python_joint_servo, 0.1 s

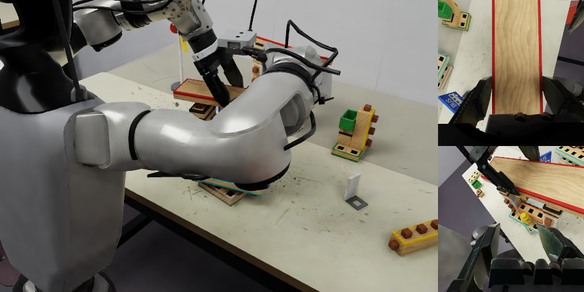R joints -84 -111 64 -13 93 44 53, 238 -164 220, 27 73 -62, 72 -58 -37, 50. L joints -113 21 -63 29 -62 74 -34, 310 -93 204, 15 -50 -85, -97 -26 -2, 63. Camera -253 -467 541, 67 49 -55, 59 -81 0
right.servo_j([-1.460, -1.930, 1.111, -0.225, 1.622, 0.771, 0.930])
right.gripper.move(0.050)
left.servo_j([-1.979, 0.369, -1.106, 0.500, -1.088, 1.298, -0.595])
left.gripper.move(0.063)

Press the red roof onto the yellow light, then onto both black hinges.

left.servo_j([-1.959, 0.376, -1.097, 0.479, -1.096, 1.298, -0.572])
left.gripper.move(0.023)
